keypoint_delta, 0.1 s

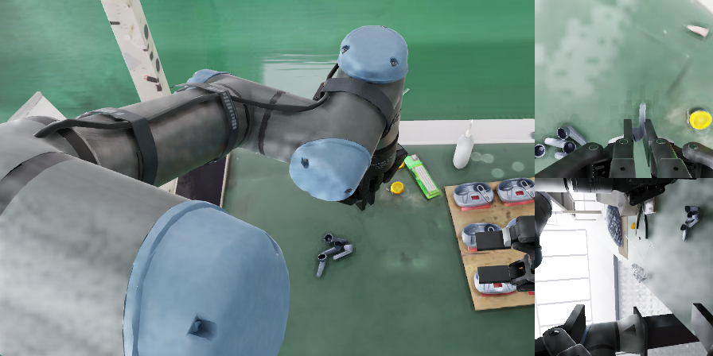R 186 728 339, -98 20 6, 20 98 -2, 87. L 70 842 499, 0 100 0, 84 0 55, 11. Camera 879, -7 84 54, 100 9 0

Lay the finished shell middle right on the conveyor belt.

R500500500499495500501504500 L500499501491501492510501504
